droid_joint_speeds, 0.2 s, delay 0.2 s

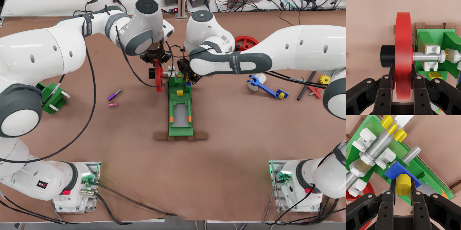R joints 24 29 27 -98 -4 124 96, 427 -17 174, -13 11 -99, -70 -71 1, 22. L joints -22 18 -20 -106 10 125 -46, 493 119 211, 6 0 -100, 0 -100 0, 23. Camera -47 30 1042, 33 2 -94, -1 -100 -3

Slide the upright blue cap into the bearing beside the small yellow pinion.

[-0.01, 0.05, -0.01, 0.08, -0.02, -0.04, -0.02, 1.00, 0.00, 0.00, 0.00, 0.00, 0.00, 0.00, 0.00, 1.00]
